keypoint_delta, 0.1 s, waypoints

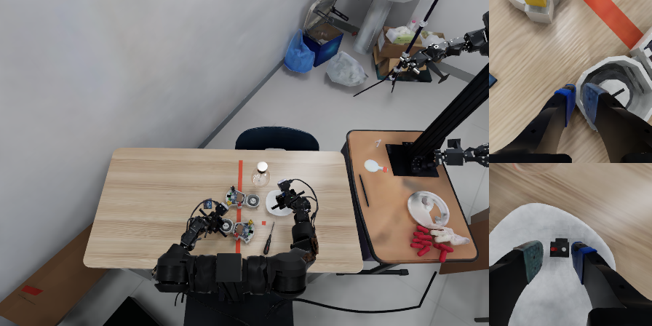R 173 1248 534, -30 77 56, 88 0 47, 24. L -96 1266 421, 38 84 38, 71 0 -71, 7. Camera 1291, 0 87 49, 100 -1 0

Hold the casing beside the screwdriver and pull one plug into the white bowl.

R502481498503498505495498500 L500501498494501504503501494
